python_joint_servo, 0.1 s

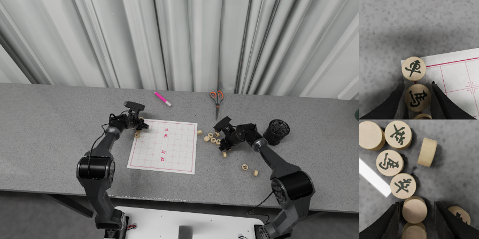R joints 20 101 -73 8 52 -32, 366 -149 19, 20 18 -96, 71 -70 2, 36. L joints 1 102 -71 -18 31 26, 452 279 22, 52 -12 -84, -24 -97 -1, 25. Camera -116 43 905, 56 3 -82, 6 -100 0
right.servo_j([0.349, 1.757, -1.281, 0.140, 0.906, -0.561])
right.gripper.move(0.036)
left.servo_j([0.017, 1.780, -1.233, -0.320, 0.547, 0.461])
left.gripper.move(0.025)

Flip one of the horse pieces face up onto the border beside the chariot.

right.servo_j([0.353, 1.758, -1.278, 0.143, 0.903, -0.560])
left.servo_j([0.017, 1.784, -1.229, -0.330, 0.547, 0.464])
left.gripper.move(0.018)
